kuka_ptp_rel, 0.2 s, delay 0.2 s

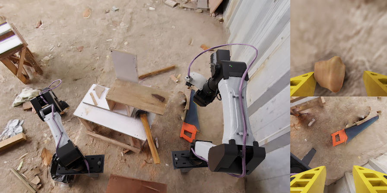R joints -9 67 76 -87 -6 -57, 199 -277 510, 24 7 -97, 74 -66 13, 35. L joints 33 185 138 -38 1 -14, 433 546 -1, 9 3 -100, 73 -68 4, 61. Camera -174 -24 1132, 53 -3 -85, -5 -100 0

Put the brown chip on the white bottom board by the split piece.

R: GRIP(34.9)
L: PTP_REL {A1 0.02, A2 0.34, A3 0.76, A4 -0.65, A5 0.10, A6 -0.04}
L: GRIP(61.0)
